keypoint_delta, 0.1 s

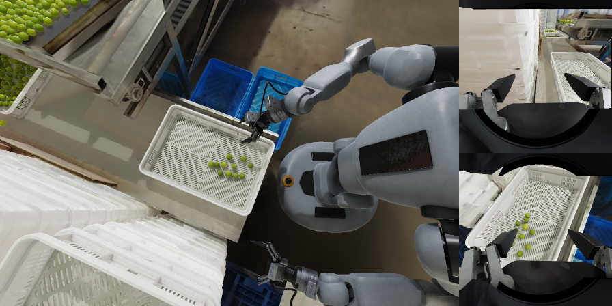R 47 878 311, -67 72 -15, -8 13 99, 98. L 60 824 -185, -91 29 31, 32 -1 95, 98. Camera 1103, 0 97 24, 100 0 0

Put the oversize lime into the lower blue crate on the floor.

R459524431547544513559535514
